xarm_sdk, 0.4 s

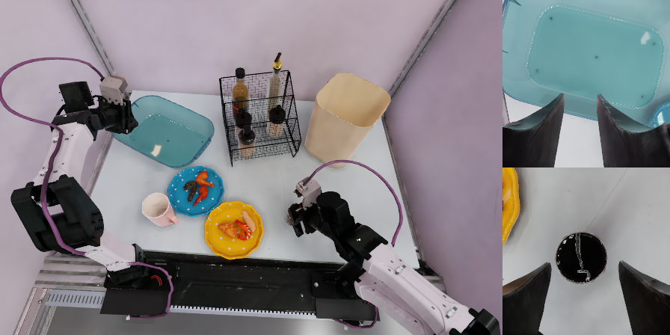R 192 -161 90, 63 47 -62, 60 -80 0, 65. L 431 386 206, 78 -20 -59, -24 -97 1, 30. Camera -114 -8 864, 51 0 -86, 4 -100 2
right.set_servo_cartesian([191.6, -161.0, 90.0, 179.7, -51.5, 36.9])
right.set_gripper_position(644)
left.set_servo_cartesian([431.2, 385.6, 206.4, 179.4, -54.0, -13.6])
left.set_gripper_position(302)

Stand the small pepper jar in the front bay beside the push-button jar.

right.set_servo_cartesian([205.0, -149.3, 88.5, 179.9, -54.3, 36.8])
right.set_gripper_position(657)
left.set_servo_cartesian([431.2, 385.5, 206.3, 179.3, -54.0, -13.5])
left.set_gripper_position(292)
